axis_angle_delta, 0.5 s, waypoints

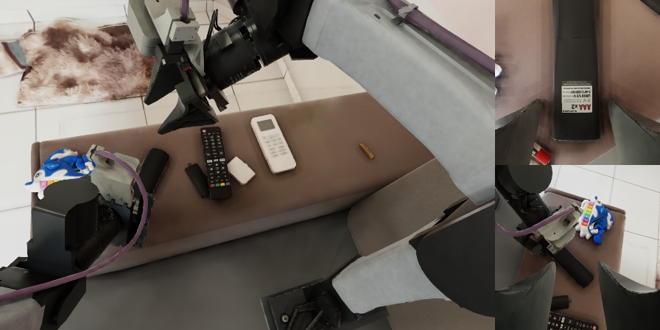R 296 -2 257, -9 89 -45, 96 19 19, 43. L 260 81 19, 66 -42 -63, -53 -85 1, 68. Camera 55 1 586, 38 -26 -89, -29 -95 16

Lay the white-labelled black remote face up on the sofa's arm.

right position: -0.5 0.6 0.0; rotation: -0.34 -0.20 0.92 1.5; gripper: 4.3
left position: 0.0 0.2 -0.1; rotation: 0.27 0.90 0.35 0.5; gripper: 2.8
